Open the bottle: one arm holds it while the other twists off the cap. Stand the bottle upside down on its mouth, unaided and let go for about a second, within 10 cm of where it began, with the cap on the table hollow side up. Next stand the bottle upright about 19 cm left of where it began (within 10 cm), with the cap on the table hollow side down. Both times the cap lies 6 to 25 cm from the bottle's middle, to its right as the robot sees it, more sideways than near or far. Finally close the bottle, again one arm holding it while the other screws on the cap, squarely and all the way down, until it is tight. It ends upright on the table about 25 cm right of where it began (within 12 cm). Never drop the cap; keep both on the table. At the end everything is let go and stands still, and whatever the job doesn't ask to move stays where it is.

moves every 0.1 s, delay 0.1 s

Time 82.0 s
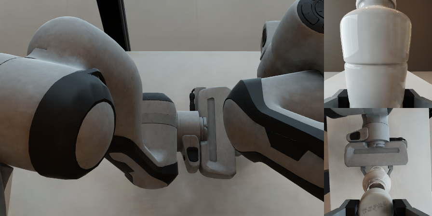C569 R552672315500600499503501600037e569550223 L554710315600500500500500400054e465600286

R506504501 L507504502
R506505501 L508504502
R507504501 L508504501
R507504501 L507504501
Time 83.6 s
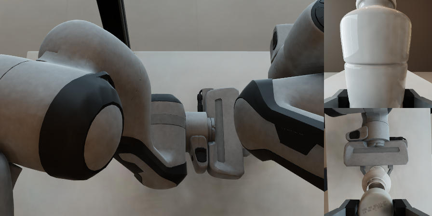C569 R556675315500600500502500600037e569551226 L558711315600500500500500400054e467602286

R499518499 L500504501
R499513500 L500504501
R499508500 L500504501
R499508499 L500504501
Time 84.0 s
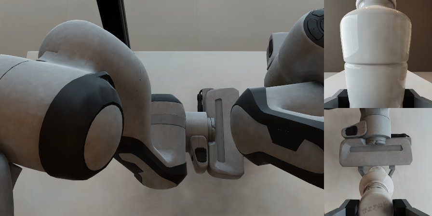C569 R556681315500600500502500600037e568551231 L558711315600500500500500400054e467602286

R499505499 L500504501
R499505499 L500504501
R499506499 L500504501
R499508499 L500504501
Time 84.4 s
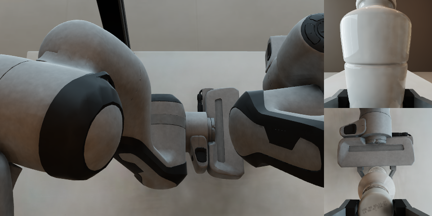C569 R556684315500600500502500600037e568552233 L558711315600500500500500400054e467602286

R499506500 L500504501
R499502500 L500504501
L500504501
L500504501
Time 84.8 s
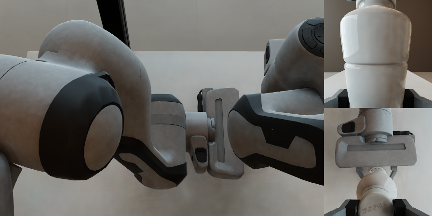C569 R556686315500600500502500600037e567552235 L558711315600500500500500400054e467602286

L500504501
L500504501
L500504501
L500504501
L500504501
R500500500500515500490 L500504501
R500502500500529500490 L500504501
R500503500500535499490 L500504501
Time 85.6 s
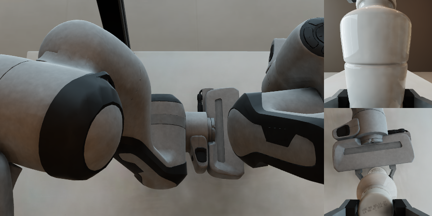C569 R556686315500600500519501598037e567552235 L558711315600500500500500400054e467602286

R500505500500539499490 L500504501
R500505499500540499490 L500503501
R500506499500540499490 L500503501
R499505499500537499490 L500503501
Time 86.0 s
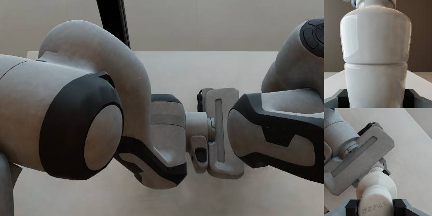C569 R556686315500600500571500570037e567553235 L558712315600500500500500400054e467603286

R499503499500534499490 L500503501
R499502499500530500490 L500503501
R499501499499527500490 L500503501
R500501498499524500490 L500503501
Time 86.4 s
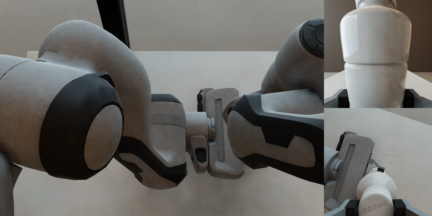C569 R555686315500600500596500527037e567553235 L558712315600500500500500400054e467603286

R500502499499521499490 L500503501
R500503499500519499490 L500503501
R499504499500518499490 L500503501
R499504499500518500490 L500503501
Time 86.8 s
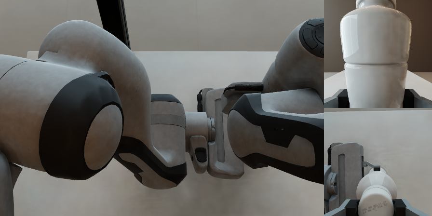C569 R555686315500600500600500496037e567553235 L558712315600500500500500400053e467603286

R500500500500500500490 L500503501
R500500500500500500490 L500503501
R500500500500505500490 L500503501
L500503501
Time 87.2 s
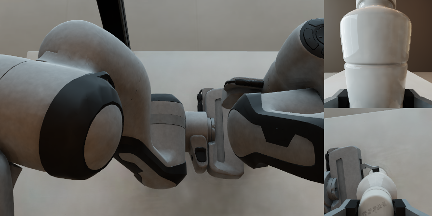C569 R555686316499600501599501488036e567553235 L558711315600500500500500400053e467603286

L500503501
L500503501
R500500500500501500526 L500502501
R500500500500501500526 L500500501
R500500500500500500525 L500500501500499500525
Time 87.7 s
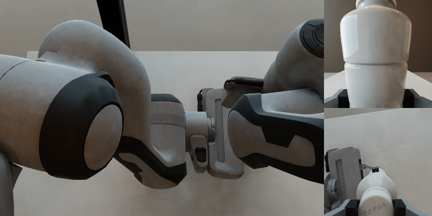C569 R555686316500600501599501486046e567553235 L558711315600500500500500400053e467603286

R501500499500499500506 L500500500500499500525
R502494500 L500500500500500500524
R502488500 L500497500500500500505
R501476499 L492495501
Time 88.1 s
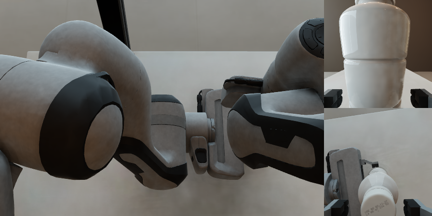C569 R555685316499600501599501486062e568552233 L558712315600500501501501400078e467602286

R501468499 L483493501
R501467499 L471489500
R501471500 L466487500
R501481500 L472488499
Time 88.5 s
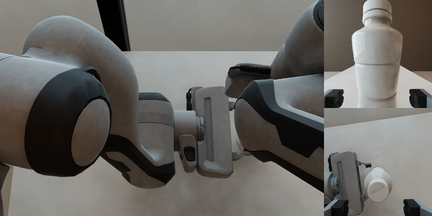C569 R555672316499600501599501487062e570550223 L550710316600501501501501400077e463599286

R501487500 L481484499
R501493499 L488482498
R500494499 L488481499
R500495500 L488485500
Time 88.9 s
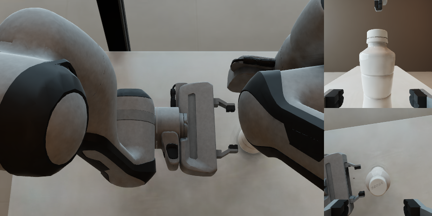C569 R555667316499600501599501487062e571550219 L543704316600501501501501400077e459593284

R501495500 L490489499
R501497500 L495493499
L496493499
L496493500
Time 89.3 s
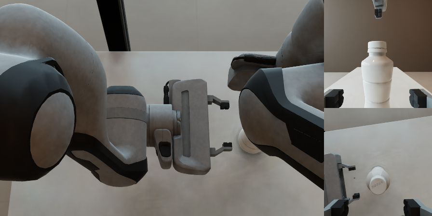C569 R555666316499600501599501487062e571550218 L539700315600501501501501400077e457589282

L495491500
L495491500
L495492499
L496493499
